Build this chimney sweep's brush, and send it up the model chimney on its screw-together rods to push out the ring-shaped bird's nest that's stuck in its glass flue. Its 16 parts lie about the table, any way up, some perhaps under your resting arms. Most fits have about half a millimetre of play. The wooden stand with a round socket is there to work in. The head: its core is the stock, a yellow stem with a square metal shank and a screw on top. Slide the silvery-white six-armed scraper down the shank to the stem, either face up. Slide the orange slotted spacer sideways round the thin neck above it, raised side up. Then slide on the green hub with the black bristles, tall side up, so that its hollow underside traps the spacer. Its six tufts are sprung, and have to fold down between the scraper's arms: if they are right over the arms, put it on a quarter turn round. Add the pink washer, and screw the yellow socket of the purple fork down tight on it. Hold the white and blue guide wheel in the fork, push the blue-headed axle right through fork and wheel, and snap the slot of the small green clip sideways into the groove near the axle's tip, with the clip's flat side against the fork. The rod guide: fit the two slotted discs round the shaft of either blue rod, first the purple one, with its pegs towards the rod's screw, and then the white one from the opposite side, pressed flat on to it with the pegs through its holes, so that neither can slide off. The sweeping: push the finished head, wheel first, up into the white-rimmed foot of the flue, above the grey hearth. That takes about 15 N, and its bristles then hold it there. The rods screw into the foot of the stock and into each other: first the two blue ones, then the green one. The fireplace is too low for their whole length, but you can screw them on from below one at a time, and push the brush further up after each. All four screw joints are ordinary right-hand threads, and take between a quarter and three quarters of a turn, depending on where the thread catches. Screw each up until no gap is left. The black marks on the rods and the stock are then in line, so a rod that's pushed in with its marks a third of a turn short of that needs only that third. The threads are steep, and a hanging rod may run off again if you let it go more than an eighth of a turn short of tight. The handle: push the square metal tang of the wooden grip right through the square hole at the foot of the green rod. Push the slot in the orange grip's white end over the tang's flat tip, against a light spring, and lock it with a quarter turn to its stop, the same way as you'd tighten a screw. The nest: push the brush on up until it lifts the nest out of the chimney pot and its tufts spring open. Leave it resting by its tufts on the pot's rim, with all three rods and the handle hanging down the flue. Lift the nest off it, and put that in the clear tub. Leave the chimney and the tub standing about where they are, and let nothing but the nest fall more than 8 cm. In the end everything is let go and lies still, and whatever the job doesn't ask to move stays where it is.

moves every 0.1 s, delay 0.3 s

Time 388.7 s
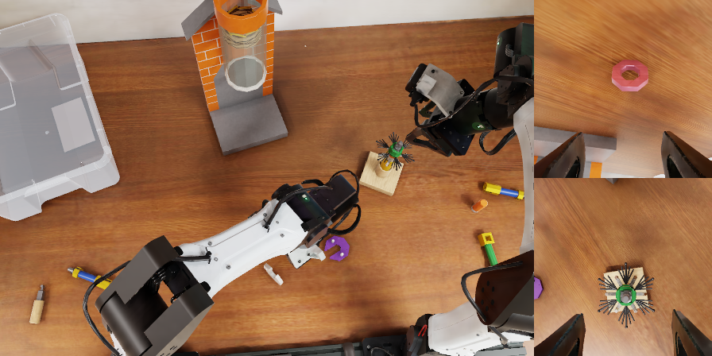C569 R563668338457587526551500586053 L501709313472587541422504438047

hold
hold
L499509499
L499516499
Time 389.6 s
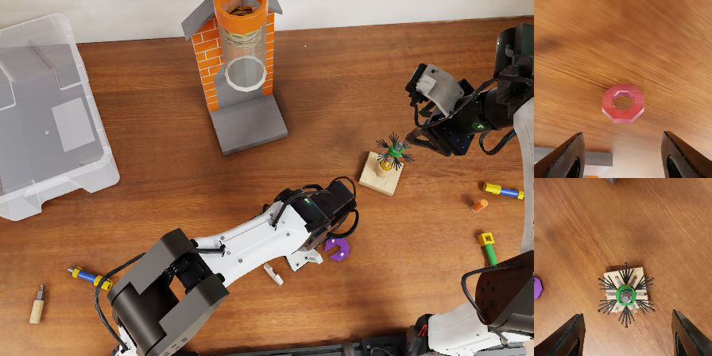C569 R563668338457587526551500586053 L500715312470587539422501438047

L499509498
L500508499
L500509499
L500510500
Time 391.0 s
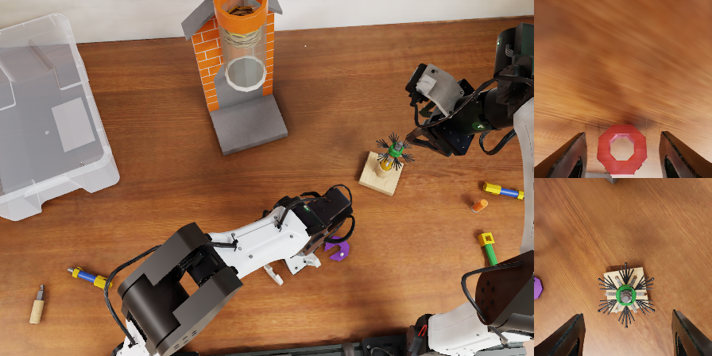C569 R563668338457587526551500586053 L500722312470587540422501438043

L501498501500501500495
L502498501500501500495
L501498501500500500495
L502497501500500500495
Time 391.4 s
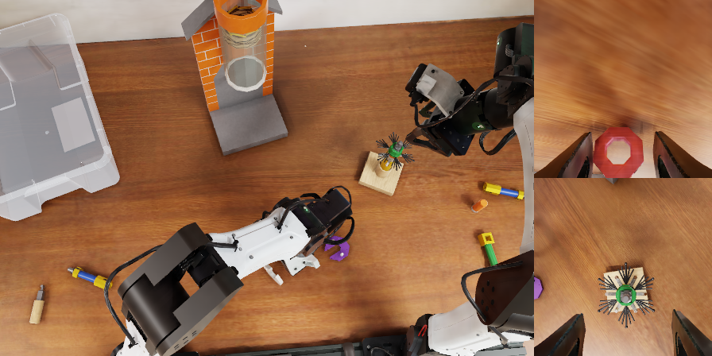C569 R563668338457587526551500586053 L499723312469586540422501438036

L502498501500501500495
L502498501500501500495
L501498501500501500495
L502498501500500500495
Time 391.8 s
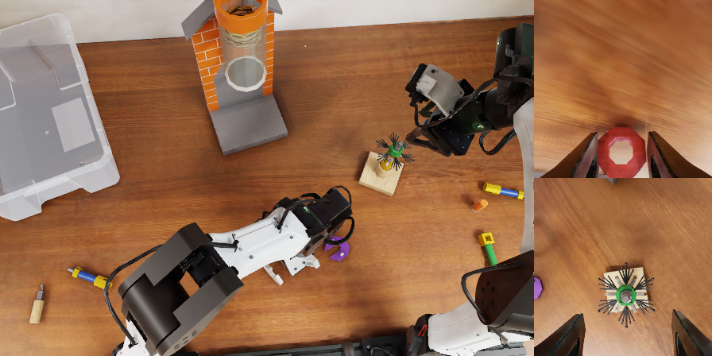C569 R563668338457587526551500586053 L499723312469586540422501438029

L501498501500500500495
L502498501500501500495
L502498501500501500508
L502498501
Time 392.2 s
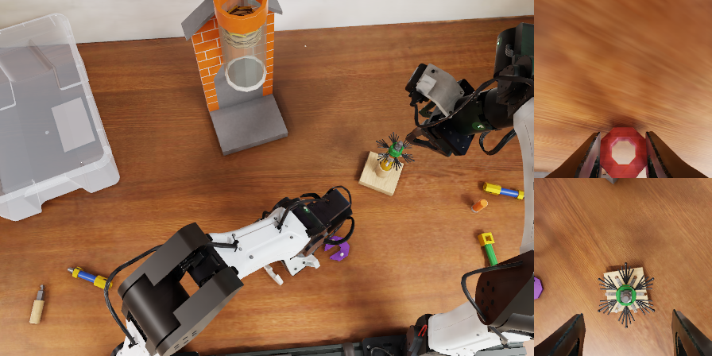C569 R563668338457587526551500586053 L499723312469586540422501438027

R502504507505499501500 L503485501500500499500
R505509515510498501500 L504471502500499498500
R508516521515496502500 L516460507502495490500
R508521519517495503500 L531451515505491480500
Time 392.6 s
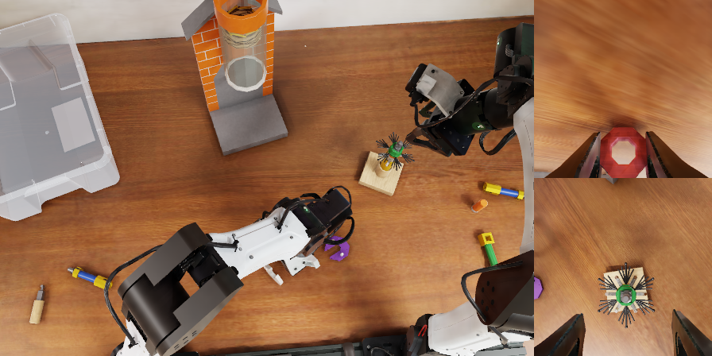C569 R563667339457586526551499586053 L499723312469586540422500438027

R504515509512495503500 L530457514505491480500
R503512505513494502500 L531462513504490478500
R505509510519493501500 L532466512502488476500
R508511509522493501500 L536466513501486473500
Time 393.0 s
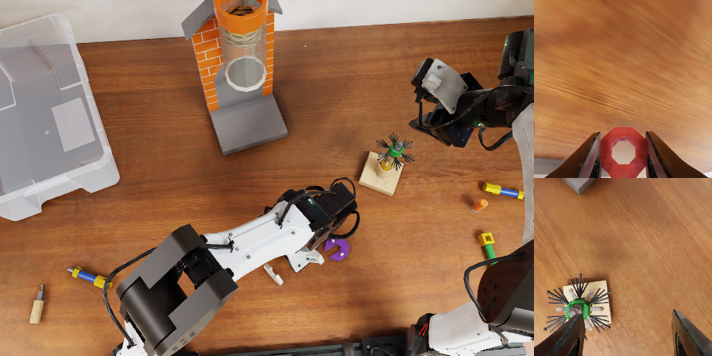C569 R567672348456580541550484585053 L501716312470588538424502435027

R508511505522492500500 L538465514500485471500
R505509500522491499500 L537468514499484471500
R504507497523491498500 L536470514498484471500
R503506492523491497500 L536473514497484471500
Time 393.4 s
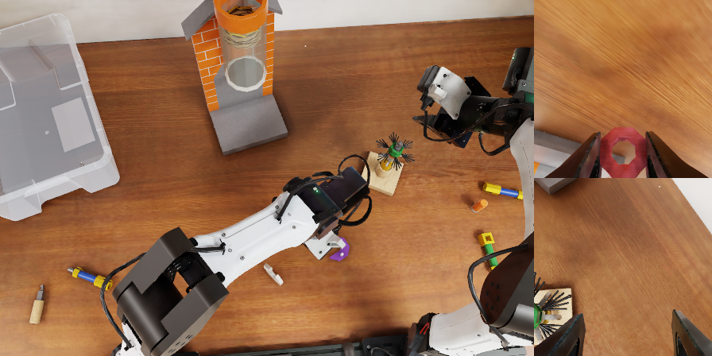C569 R571677354454570555546466582053 L510710316482591538433517428027

R503505489523491496500 L538475515497485471500
R501504486522491495500 L539476516496485471500
R500504483522491494500 L539478515495486471500
R498503479522491493500 L538478516493486471500
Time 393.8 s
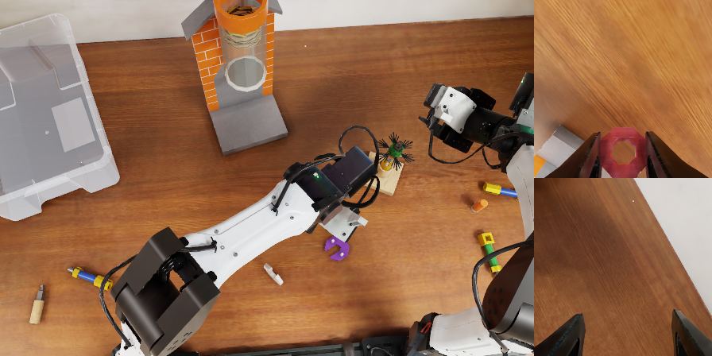C569 R576681357452554569539443572053 L520704319499593536450531419027

R497503476522491492500 L537476515492487472500
R495503473521491491500 L538472516492488471500
R494503471521491491500 L538470516492489471500
R492502469521492490500 L537468515491489471500
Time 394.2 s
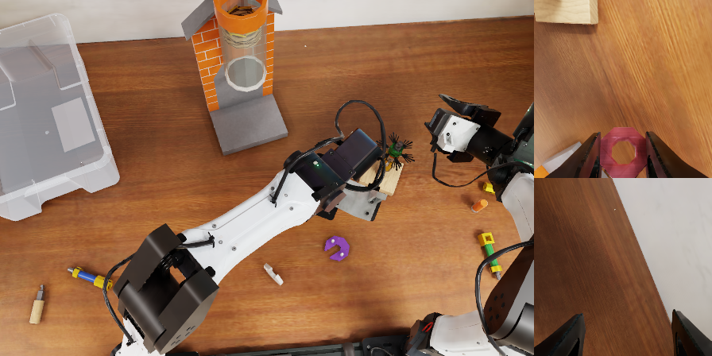C569 R579683354450539578529423557053 L530699324518592535470539413027

R490502467520492489500 L537467515490490471500
R488503464519492489500 L536464514490491471500
R487502464519493488500 L535462514489492471500
R486503466516493489500 L533461513488493471500
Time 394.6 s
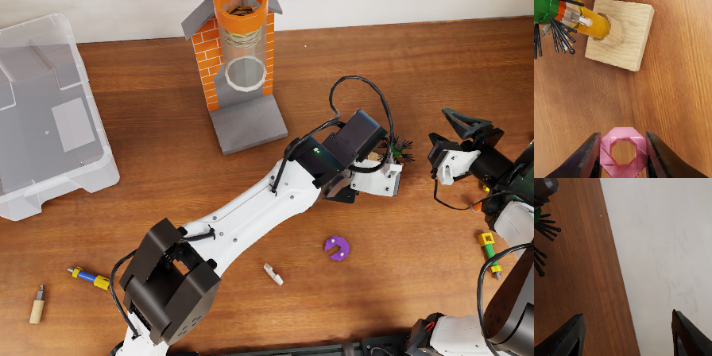C569 R579683347448524582516408537053 L540693329536587534491539408027

R486503468513494490500 L532460513488494471500
R487501473511495492500 L530462512487495471500
R488500477509496493500 L528463511487496472500
R491501484505498496500 L520471507489498479500
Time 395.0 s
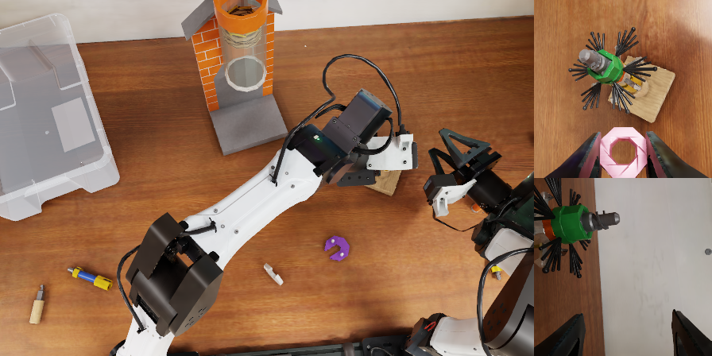C569 R578684338445513583502401517053 L550686333555578531509532406027

R493501489503499497500 L518474506489499480500
R495501492 L518474507490500479500
R496501493 L515476506492501482500
R496501494 L512481505491502484500
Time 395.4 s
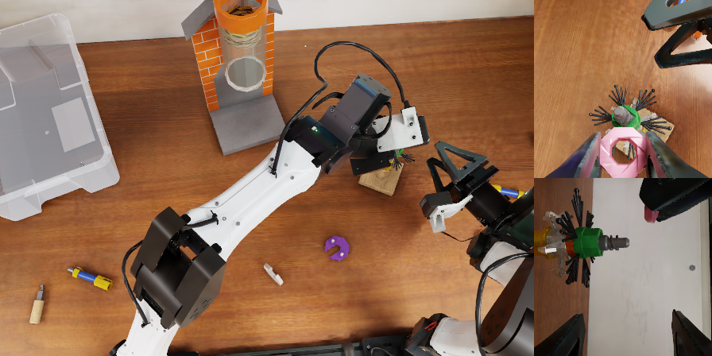C569 R576684333443509582495400508053 L557680336569567528521519404027

R496501494 L512485505491502484500
R496501494 L509487504493502487500
R496501494 L504493502494502491500
R496501494 L501498500496502494500
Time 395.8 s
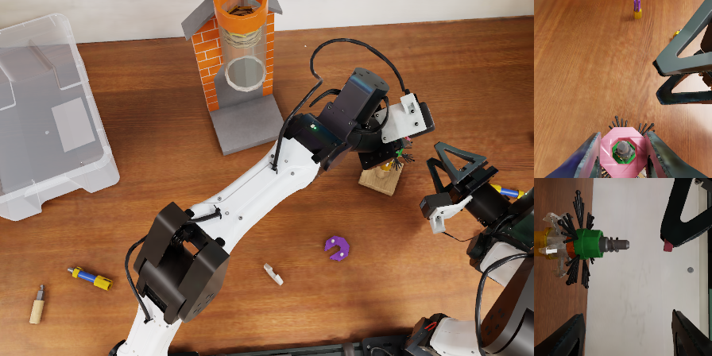C569 R575684333443509581494400507053 L562677338579556525524509403027

R496501494 L499503500496502496500
R497501496 L498509500496502498500
R499501498 L498509501497502498500
L498507501497502498500
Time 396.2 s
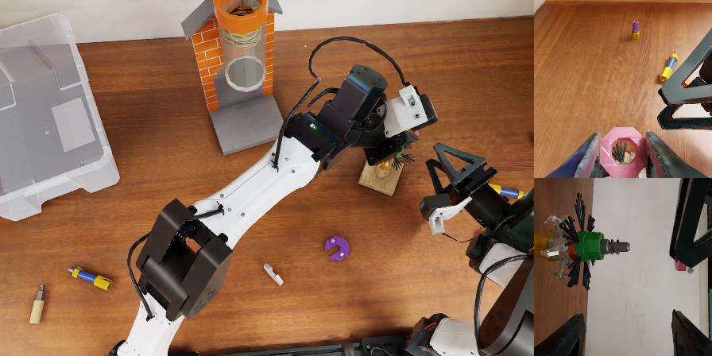C569 R575684332443509581494400507053 L564675339583550523525504403027

L497504501497502498500
L497501501498502498500
L497500501498502498500
L497500501498502498500
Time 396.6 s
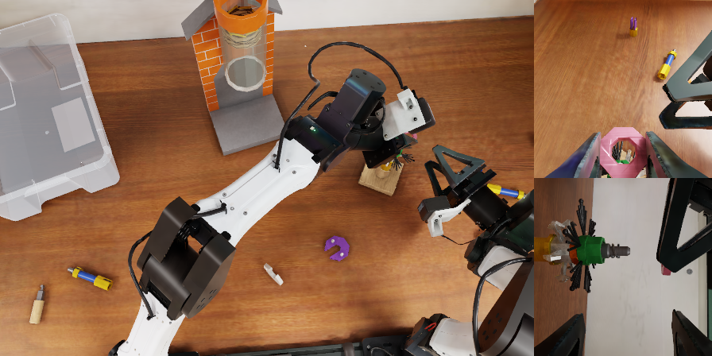C569 R574684332443509581494400507053 L564677339583551522524503403027

L497499501498502498500
L497500501
L497500501
L498500501
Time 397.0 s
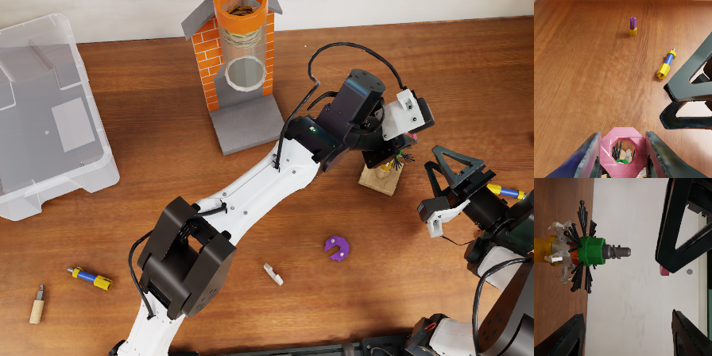C569 R574684331443509581494400507053 L564677339583550522524502403027

L497499501
L497500501
L498499501
L498499501
L497499502
L497499501
L498499501
L498499501
L498499501
L498500501
L497499501
L498499501
L498500501
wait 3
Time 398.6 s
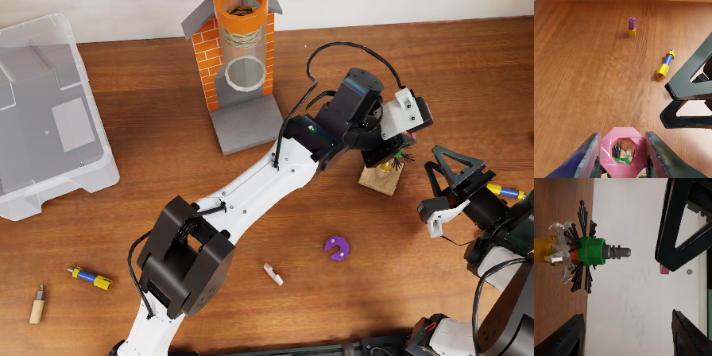C569 R574684331443509581494400507053 L564677339584550521524502403027

hold
hold
hold
hold
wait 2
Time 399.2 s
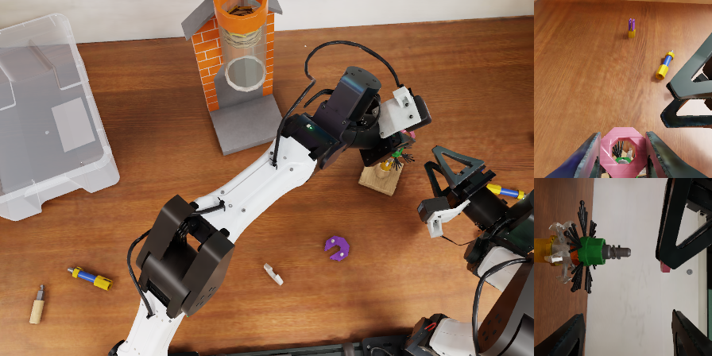C569 R574684331443509581494400507053 L563677339584549520523501403027

hold
L500504501
L499508501
L499508501
L499509501
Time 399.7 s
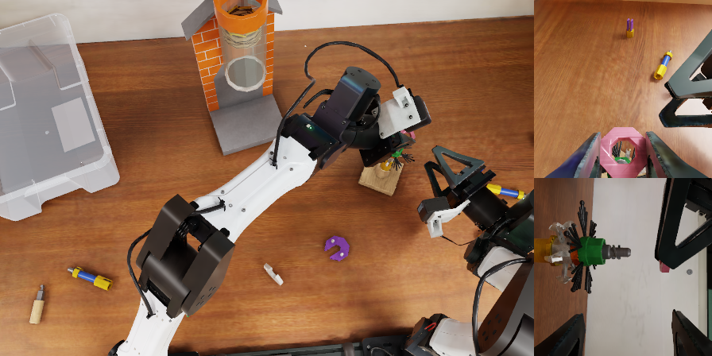C569 R574684331443509581494400507053 L564677339585549520523500403027

L499508501
L499507501
L499508501
L499508501
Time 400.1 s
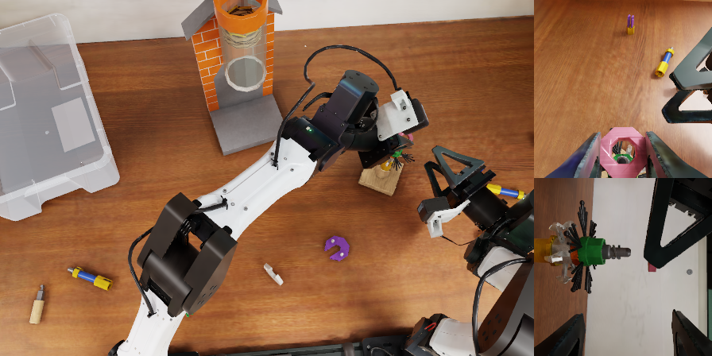C569 R574684331443509581494400507053 L563680339585549520523500403027

L499508501
L499506500
L499502500
L500500500
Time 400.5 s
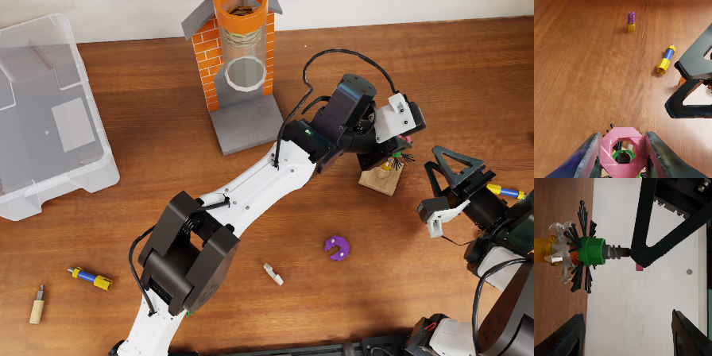C569 R574684331443509581494400507053 L563683340585549520523500403027

hold
hold
L500501501
L500503501
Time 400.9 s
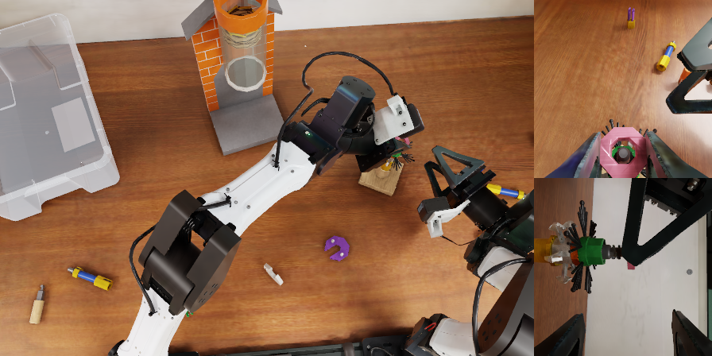C569 R574684331443509581494400507053 L563684339585550520523500403027

L499505501
L499507500
L499507500
L499507500
L499505500
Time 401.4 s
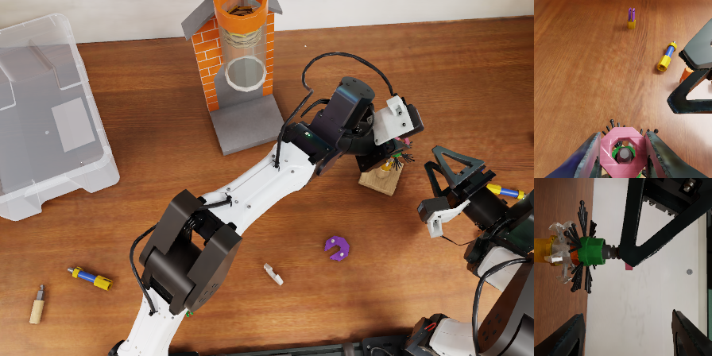C569 R574684331443509581494400507053 L563685340585549520523500403027

L499503500
hold
hold
hold
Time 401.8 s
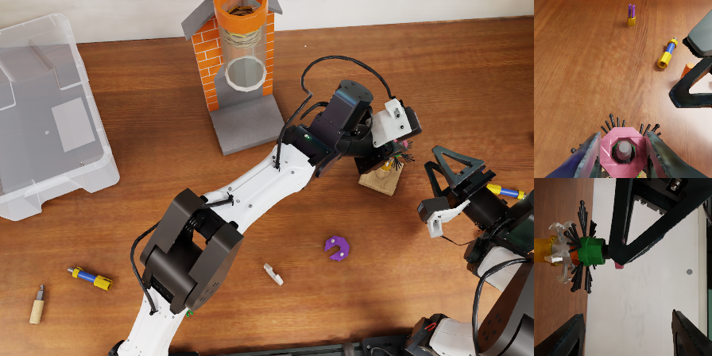C569 R574684331443509581494400507053 L563687340585549520523500403027

L500503501
L500505501
L500508500
L500510500
L500507500
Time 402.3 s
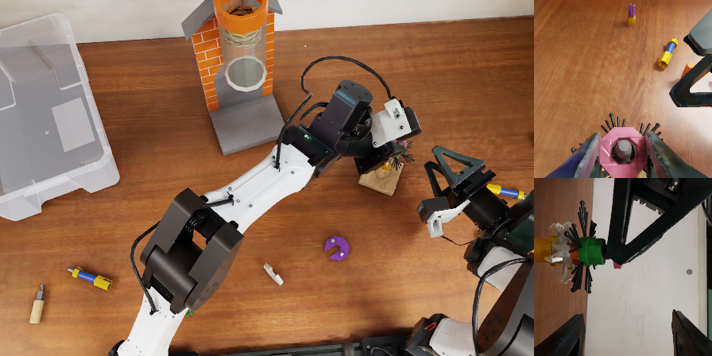C569 R574684331443509581494400507053 L563687340585549520523500403027

L500504500
hold
hold
hold
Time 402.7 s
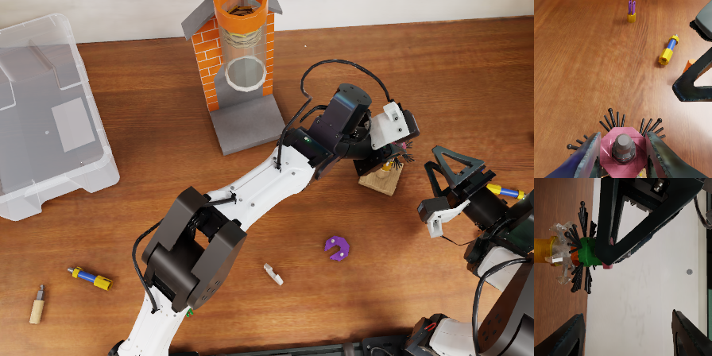C569 R574684331443509581494400507053 L563689340585549520523500403027

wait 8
L499501500
L499500500
L500500500500499500532
L500500500500499500532
L500498500501499500516
L501495501
L501493502
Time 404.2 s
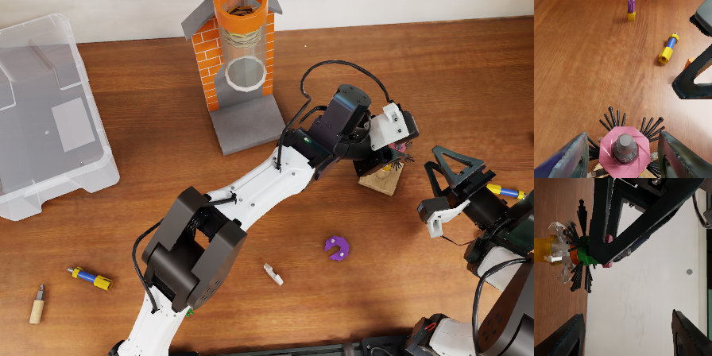C569 R574684331443509581494400507053 L563690339585550520523500403050

L501492502
L501492502
L501492502
L501492502
L501492502
L501492502
L501493501
L502492501
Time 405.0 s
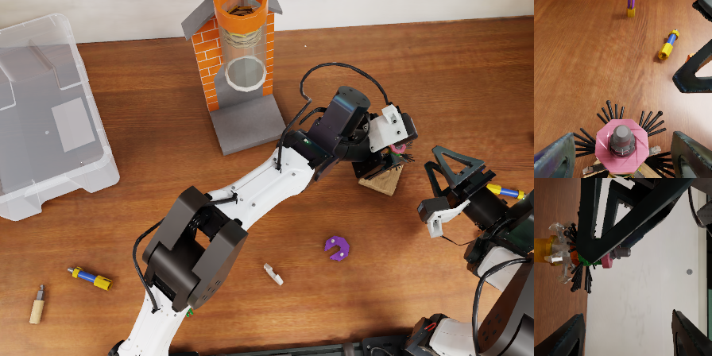C569 R574684331443509581494400507053 L563691339584550520523499403058

L501493500
L501493500
L501493500
L502493500
